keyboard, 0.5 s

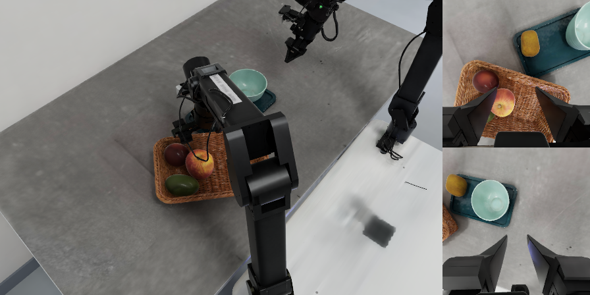R 205 681 817, -32 95 2, 45 13 88, 38. L -43 705 549, -9 96 26, 90 -3 44, 76. Camera 814, 0 81 58, 100 0 0

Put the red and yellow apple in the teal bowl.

R> d109 r29 s20 i18 e12 j18 z10 L> d3 r15 s76 i1 e8 j4 z9
